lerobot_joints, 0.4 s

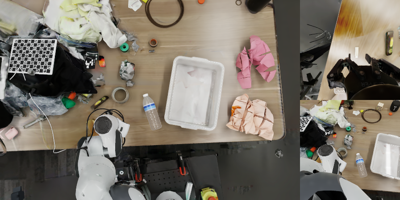R joints 59 34 -23 -135 40 163 72, 421 244 46, 0 0 -100, 94 34 0, 60. Camera 404 61 1352, 10 -1 -100, -9 -100 0
{"j1.pos": 59.5, "j2.pos": 34.0, "j3.pos": -22.9, "j4.pos": -134.8, "j5.pos": 39.9, "j6.pos": 162.5, "j7.pos": 72.5, "grip.pos": 69}

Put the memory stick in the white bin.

{"j1.pos": 59.0, "j2.pos": 34.5, "j3.pos": -22.4, "j4.pos": -134.5, "j5.pos": 40.1, "j6.pos": 162.8, "j7.pos": 71.8, "grip.pos": 44}
